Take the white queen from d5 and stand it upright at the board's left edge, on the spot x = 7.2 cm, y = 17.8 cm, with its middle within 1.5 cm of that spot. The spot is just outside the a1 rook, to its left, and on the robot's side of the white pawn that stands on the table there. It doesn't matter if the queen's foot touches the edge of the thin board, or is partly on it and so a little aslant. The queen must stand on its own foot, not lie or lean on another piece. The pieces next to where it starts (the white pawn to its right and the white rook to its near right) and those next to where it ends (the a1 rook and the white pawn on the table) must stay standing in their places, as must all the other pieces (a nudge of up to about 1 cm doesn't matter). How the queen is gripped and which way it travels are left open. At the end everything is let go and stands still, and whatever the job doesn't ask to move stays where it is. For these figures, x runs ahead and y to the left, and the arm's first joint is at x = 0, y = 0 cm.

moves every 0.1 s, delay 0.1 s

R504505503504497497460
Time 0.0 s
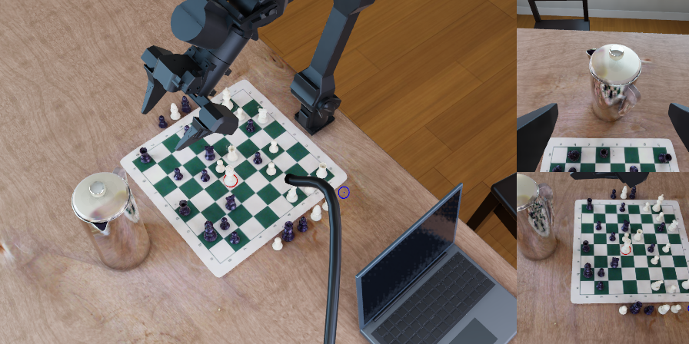C559 R461704382441564451435499576087

R507511505508494495460
R516524511512491492472
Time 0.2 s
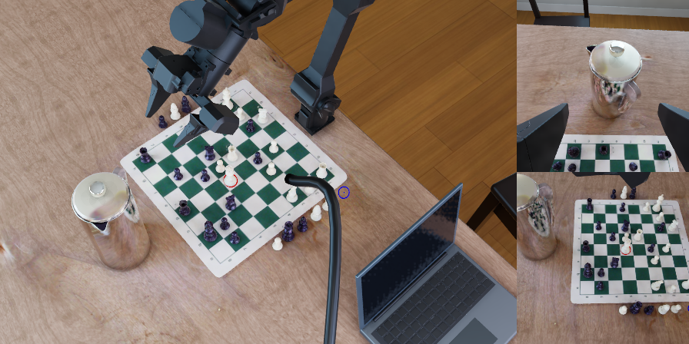C559 R461705383444567452434498575060

R523534517515490490494
R529543522517488488507
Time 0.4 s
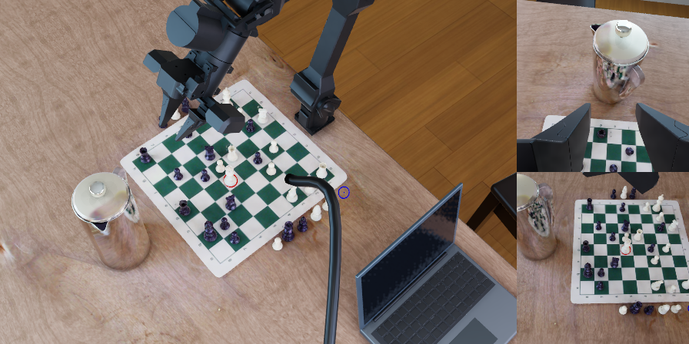C559 R465710385451575455429496570040

R531545524518487488500
R531548524519486487500
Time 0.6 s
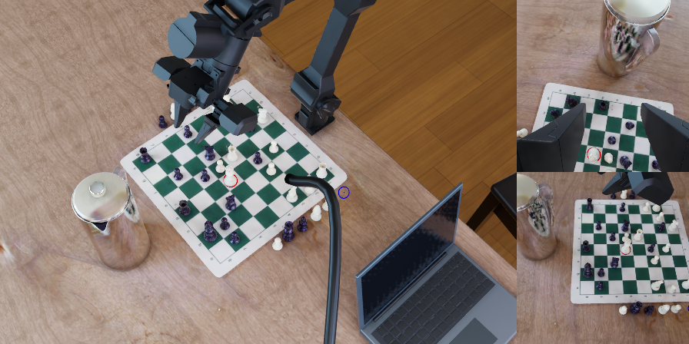C559 R471719390461584461423494563043

R531549524520485487500
R527552521520485487500
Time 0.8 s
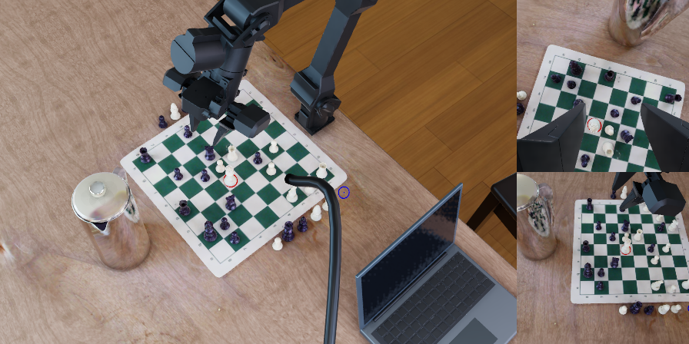C559 R478728395473591469416494554043

R522555517519486487500
R515553512517487489500
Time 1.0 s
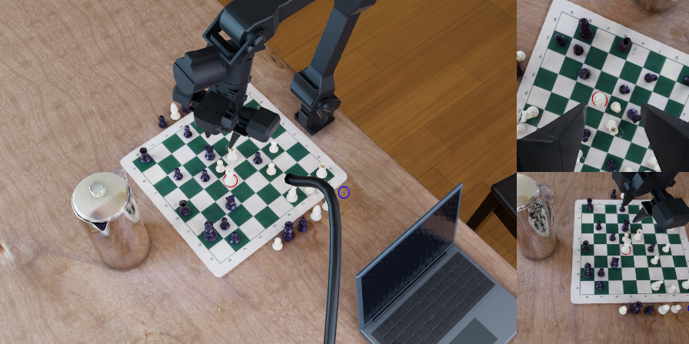C559 R483739400485597480411495544043

R510549508516488490500
R504535504514490492500
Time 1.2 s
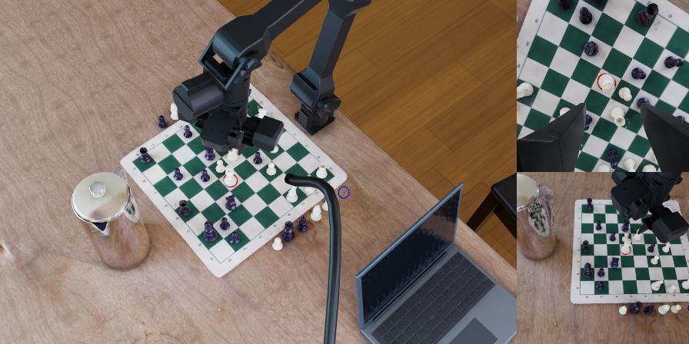C559 R486749402494599490407498536043

R502522502511492493500
R500509500506496496500
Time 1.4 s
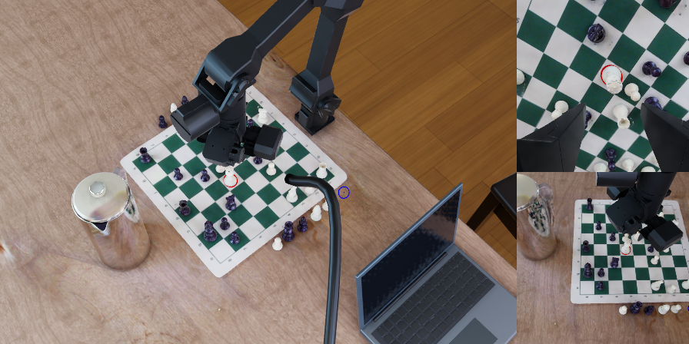C559 R487755403500600499404500530043

R500502500
hold
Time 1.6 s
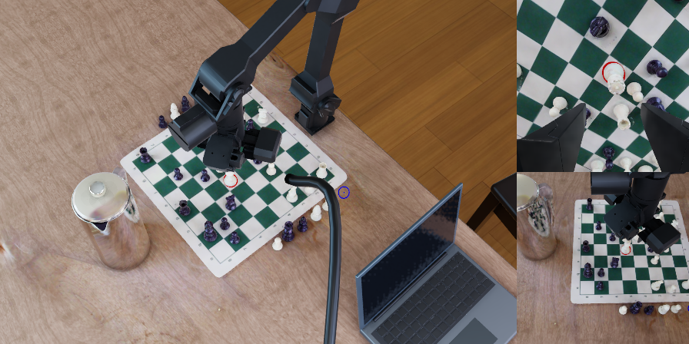C559 R487757403503600503404502527043

hold
hold
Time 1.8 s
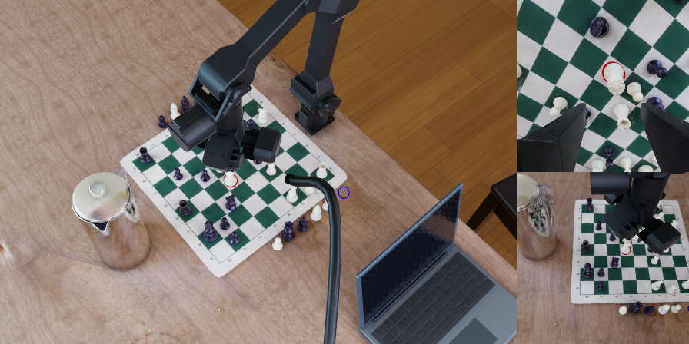C559 R487757403503600503404502527043

R498505497
R496510496
R496519496
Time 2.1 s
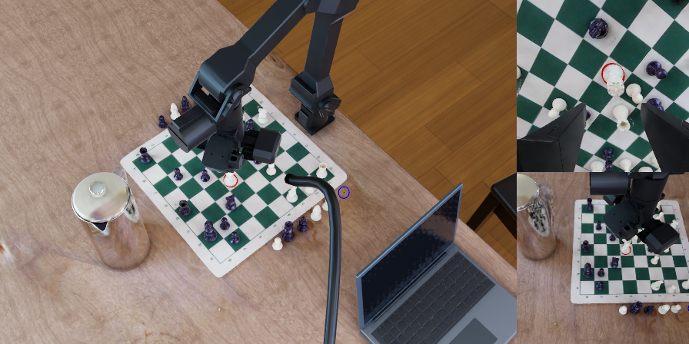C559 R486758402502600503404502527043

R497526498499500500500
R498523499
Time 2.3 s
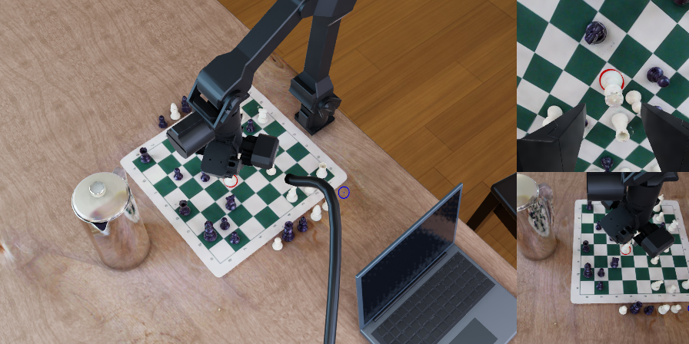C559 R486762402502600503404502527043

R499516500
R500510500
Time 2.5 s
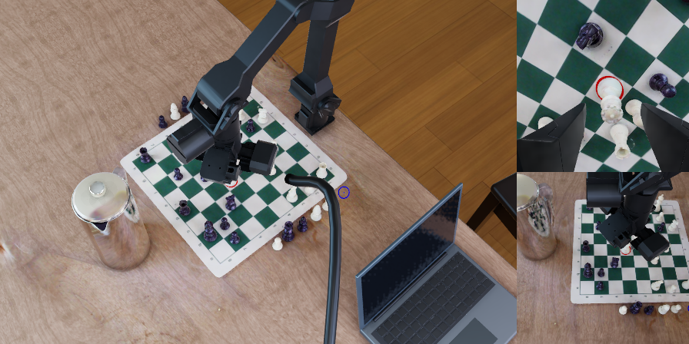C559 R485766402502600502404501528043

R501509500
R500505500
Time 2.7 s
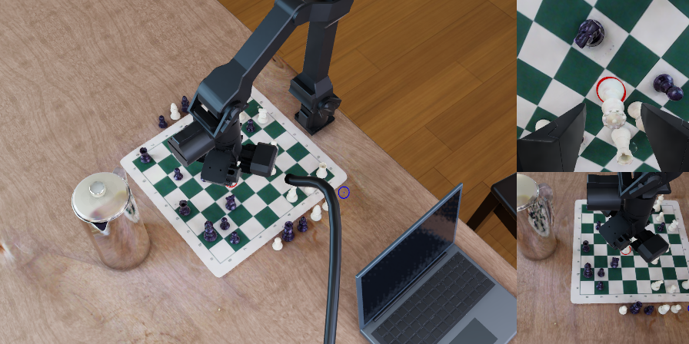C559 R485768402502600502404501528043

R500503500
hold
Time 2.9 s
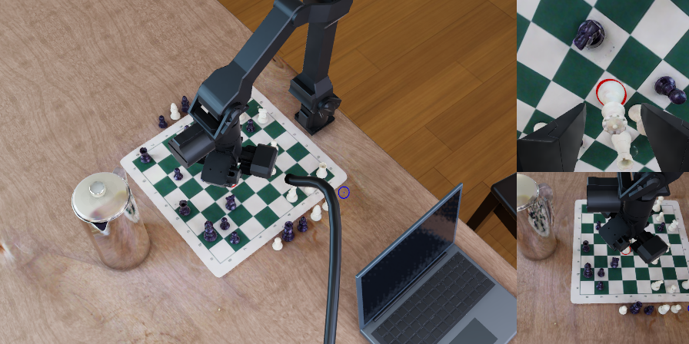C559 R485769402502600502404501528043

hold
hold
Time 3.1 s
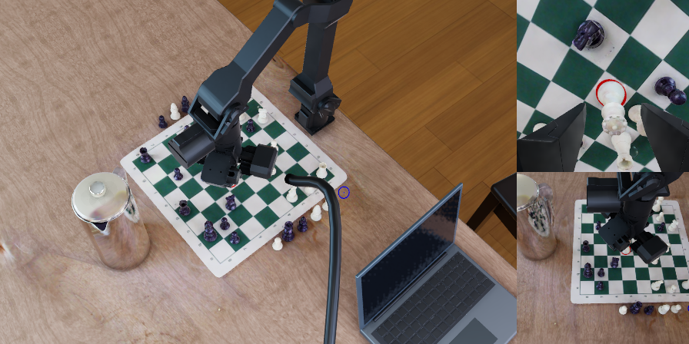C559 R485769402502600502404501528043

hold
R500500500500499500465
R500500500500500500465
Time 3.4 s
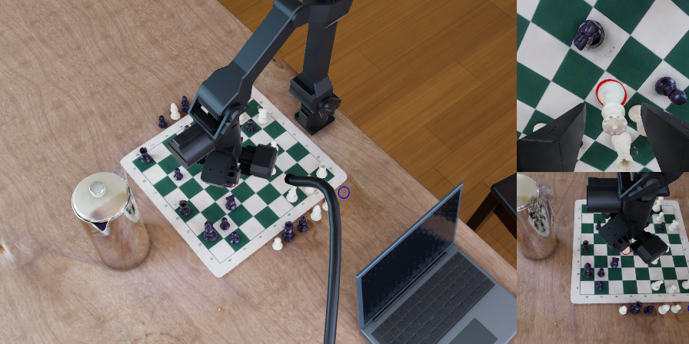C559 R485769402502600502404501527035

R500500500500500500481
R500500500500500500495
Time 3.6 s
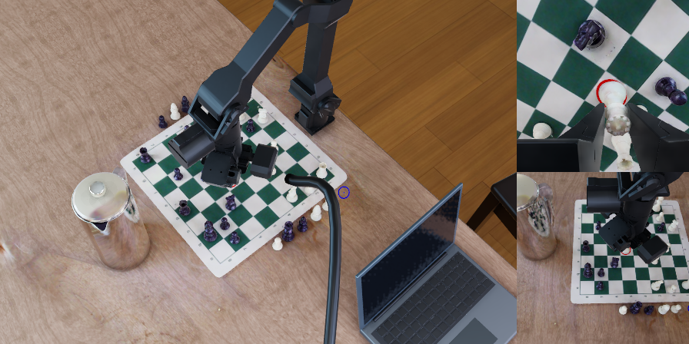C559 R485769402502600502404502527014

R500500500500500500495
R500500500500500500495
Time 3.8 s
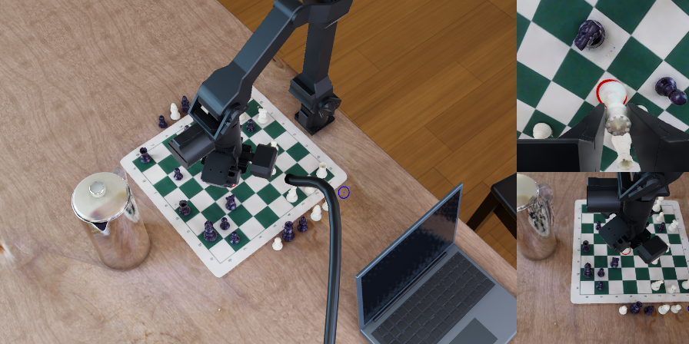C559 R485769402502600502404502527014

R500493500
R500486500
R504468499
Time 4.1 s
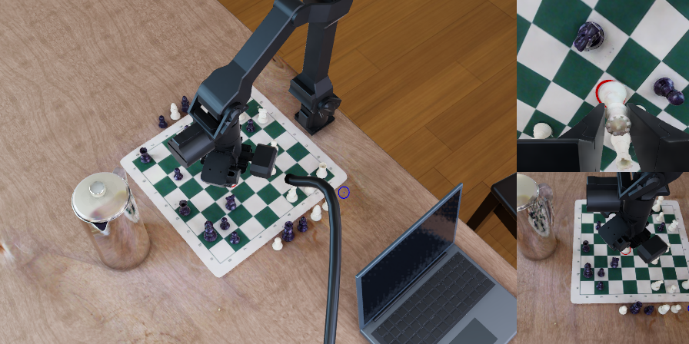C559 R485768402502600502404501527014

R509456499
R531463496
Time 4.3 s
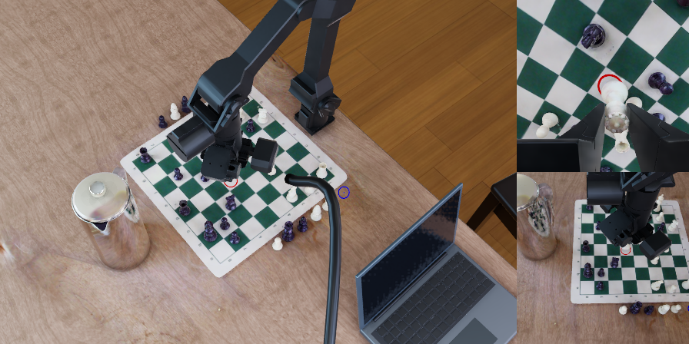C559 R486761401502600502404501527014

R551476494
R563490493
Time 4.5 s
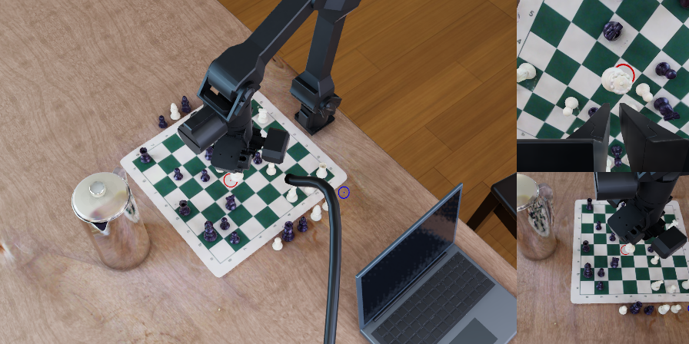C559 R493754401502600502404501526006

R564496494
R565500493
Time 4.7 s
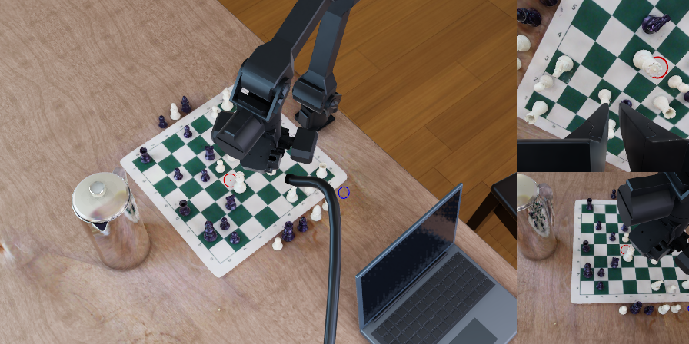C559 R506752399501600503404501526008

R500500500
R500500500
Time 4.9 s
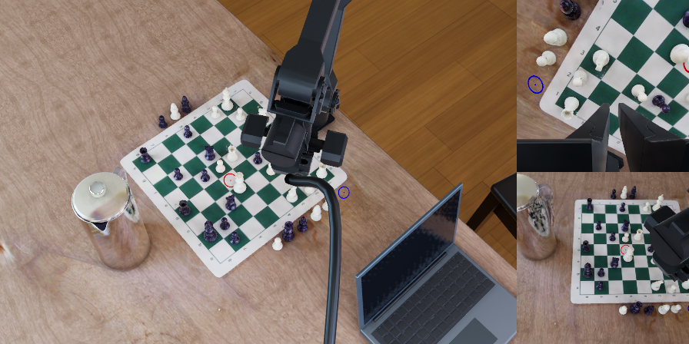C559 R516752398501600503404501528007

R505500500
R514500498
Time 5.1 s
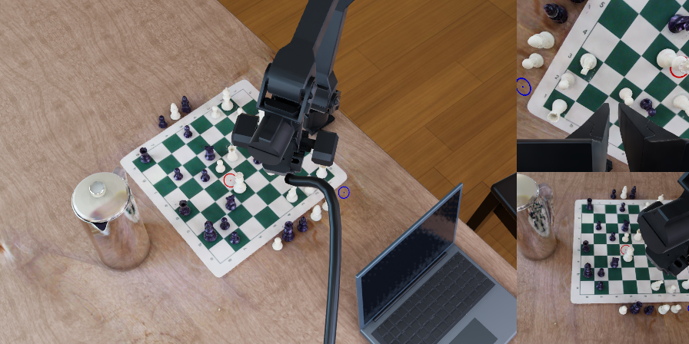C559 R514752398500600503403500526007

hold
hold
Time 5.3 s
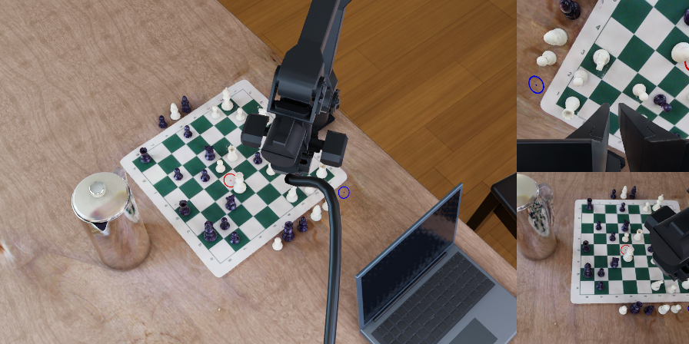C559 R516752398501600503404500527007

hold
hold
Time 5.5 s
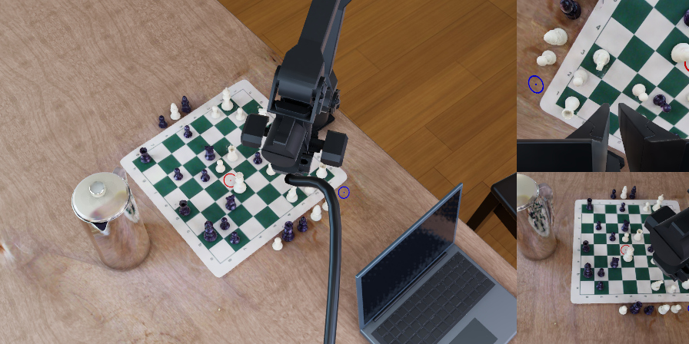C559 R516752398501600503404500527007

R491501500500500500535
R483502500500500500535
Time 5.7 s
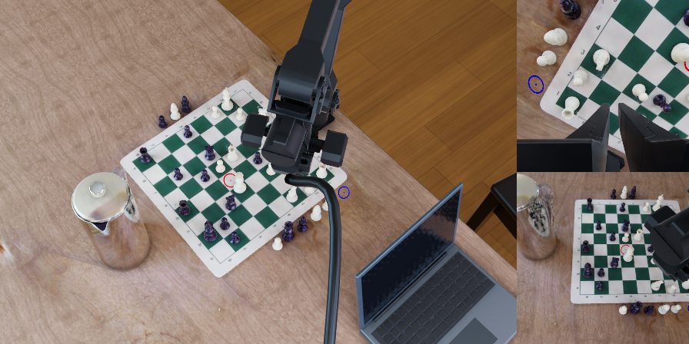C559 R516752398501600503404500527014

R468504499500500500522
R459505499
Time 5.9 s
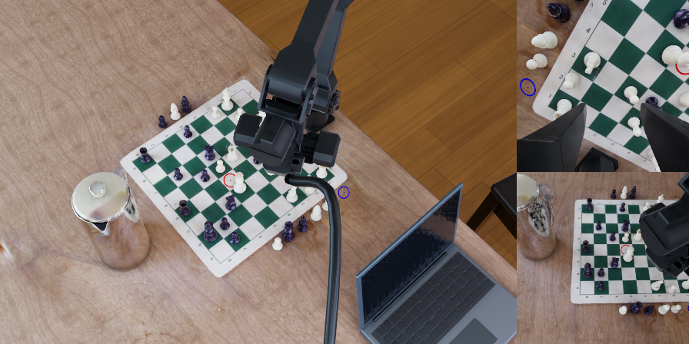C559 R511753398501600503404500528043

R454506499
R454505499
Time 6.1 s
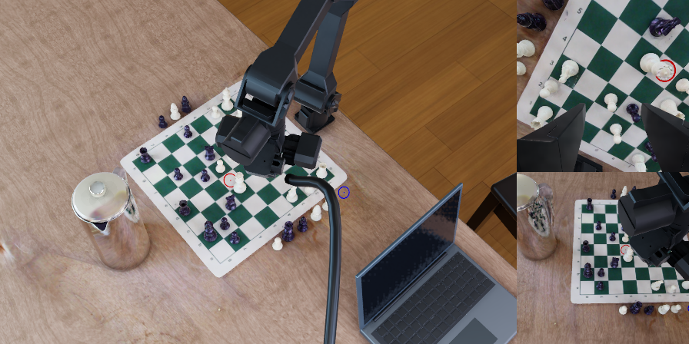C559 R503754398502600503404501528044

R466518500
R478531500
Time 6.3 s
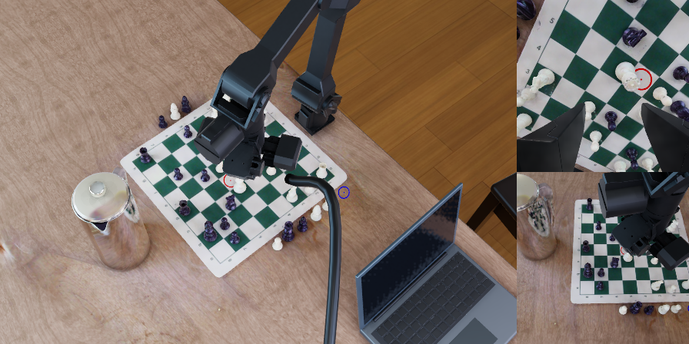C559 R494756398502600502404501527044

R492533500
R498526500
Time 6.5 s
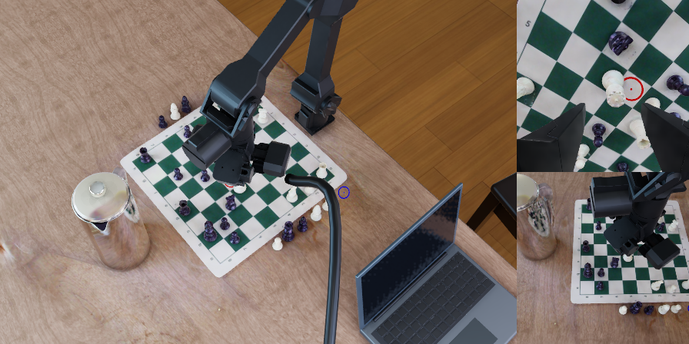C559 R491762398502600502404501528044

R500518500
R500513500
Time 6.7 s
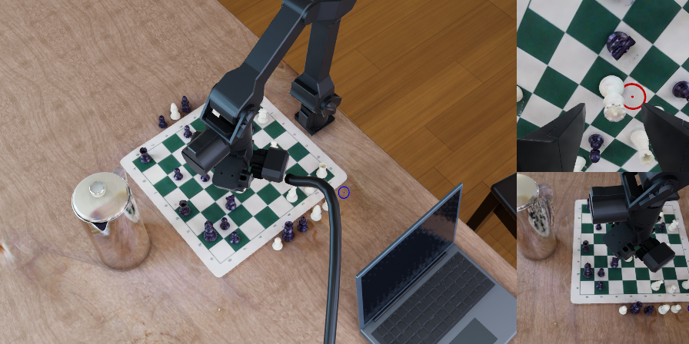C559 R491767398502600503404501527044

R500507500
R501503500
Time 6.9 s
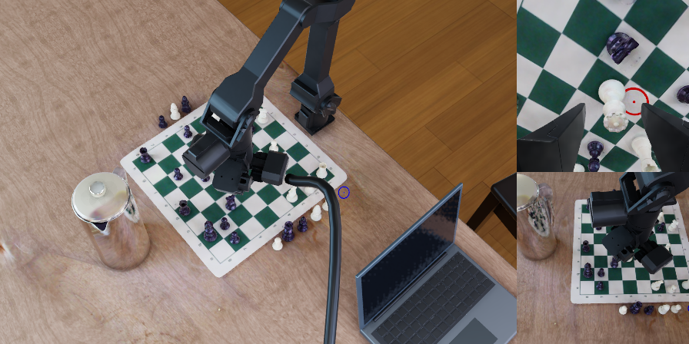C559 R490769398502600502404501527044

hold
hold
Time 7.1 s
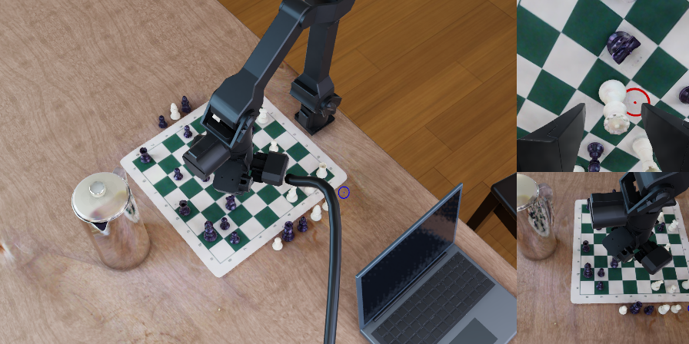C559 R491769398502600503404501527044

hold
R500500500500500499465
R500500500500500499465
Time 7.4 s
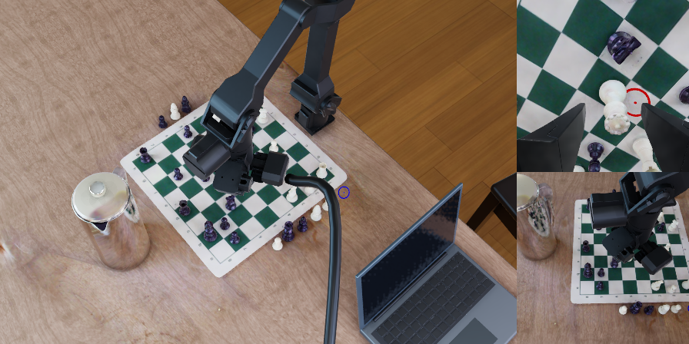C559 R491769398502600503404501527036

R500500500500500500480
R500500500500500500495
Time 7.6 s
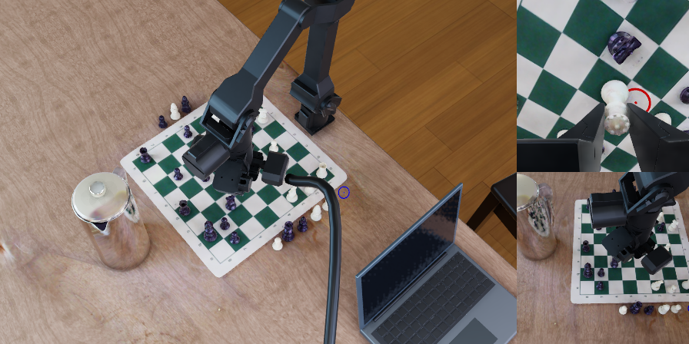C559 R491769398503600502404502527014

R500500500500500500495
R500500500500500500495
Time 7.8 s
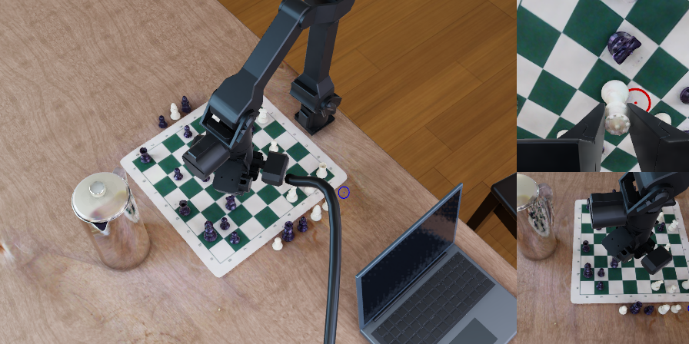C559 R491769398503600502404502527014

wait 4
R500494500
R500488500
R502472499
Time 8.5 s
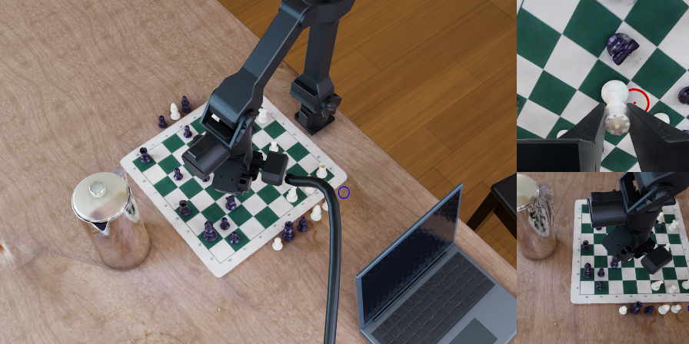C559 R490768398502600502404502527014

R506459500
R527462499
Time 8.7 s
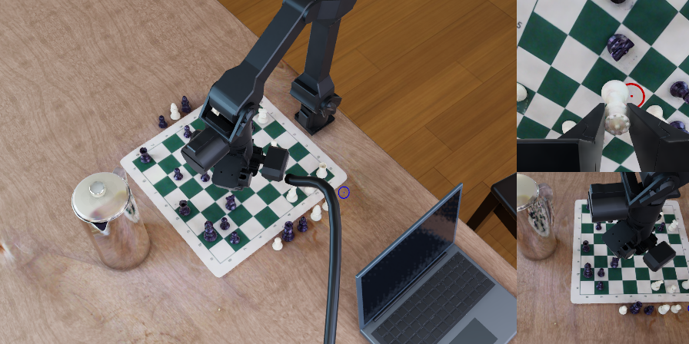C559 R491762398502600502404502527014

R546473498
R558487497
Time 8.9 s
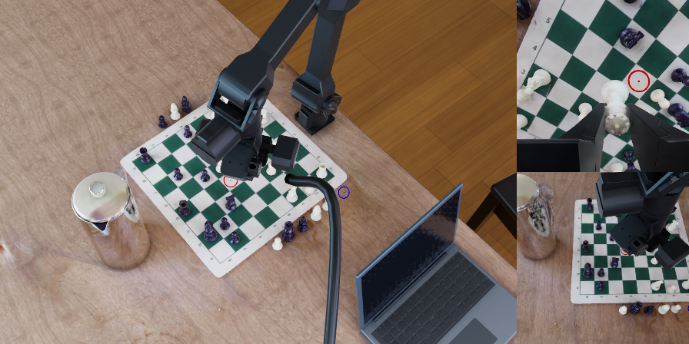C559 R497755398502600503404501527014

R561495497
R563500498
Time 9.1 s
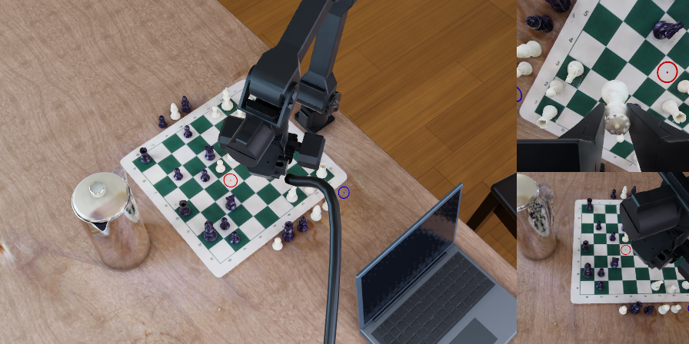C559 R509752397502600503404501527014

R562500497
R562502498
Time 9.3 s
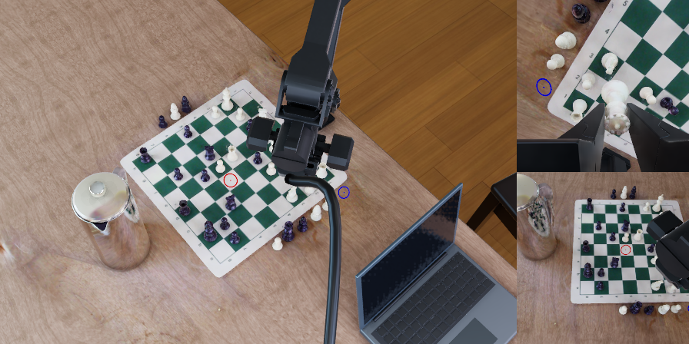C559 R522752396501600503404500527014

R562503498
R546519498
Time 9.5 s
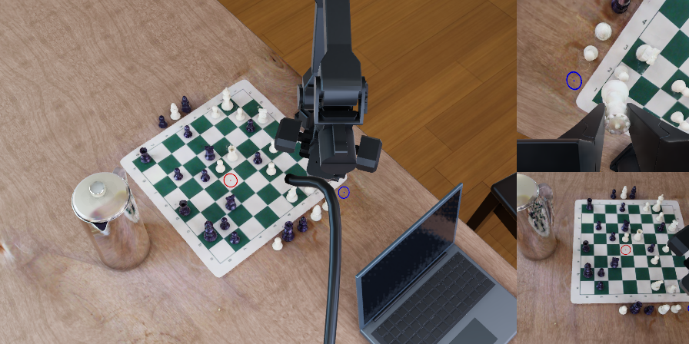C559 R534753396500600503404499527014

R529535498
R512533499
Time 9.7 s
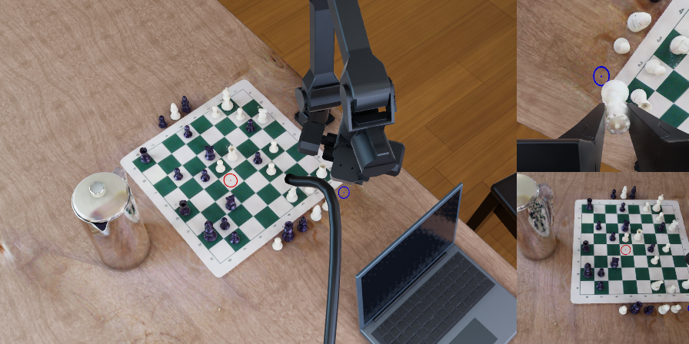C559 R542757396500600503404499527014

R504523500
R500510500
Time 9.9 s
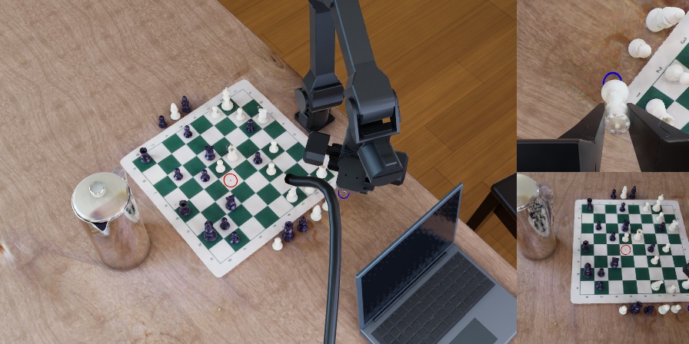C559 R544763395500600503404499527014

R499503501
hold
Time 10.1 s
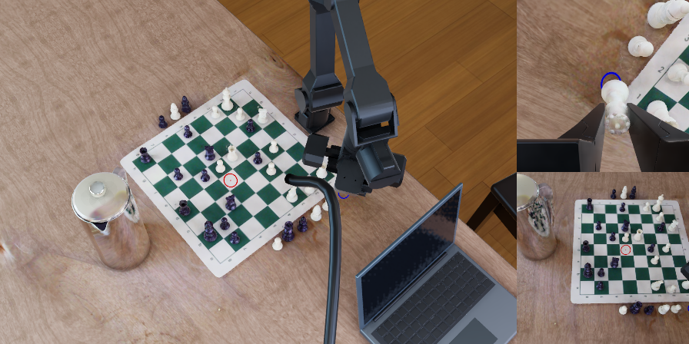C559 R544765396499600503404499527014

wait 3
R501504500500500499490
R501508499499500498490
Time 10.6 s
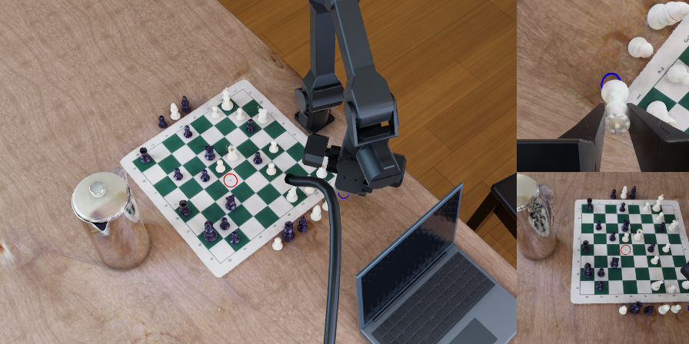C559 R544765396499600503404499527014

R500510500499500497490
R500510501499500496490
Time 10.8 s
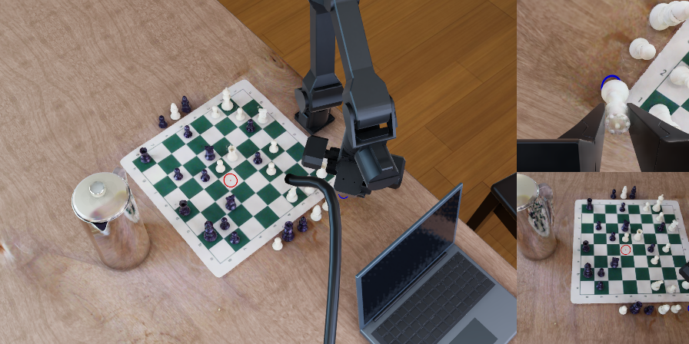C559 R544767396501600502404500527014

R500508501
R500506501
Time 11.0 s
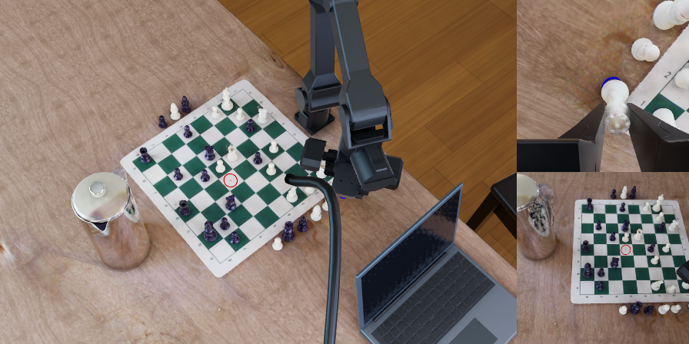C559 R544769396503600502404503527014

R500503500
R500502501500500500504
